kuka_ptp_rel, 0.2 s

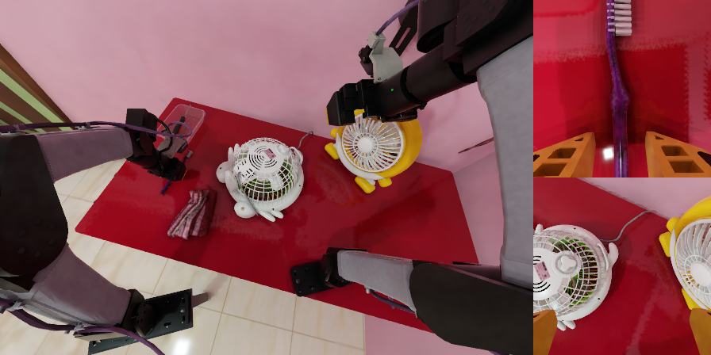R joints -13 78 98 -83 -7 -12, 280 -277 308, 48 1 -88, 0 -100 -1, 93. L joints -6 109 66 -31 7 23, 386 168 15, 25 -15 -95, -51 -86 0, 31. Camera 25 -7 568, 46 -19 -87, -20 -97 10

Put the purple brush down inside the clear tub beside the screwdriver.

L: PTP_REL {A1 0.11, A2 -0.15, A3 -0.12, A4 0.07, A5 0.01, A6 0.06}
L: GRIP(30.6)
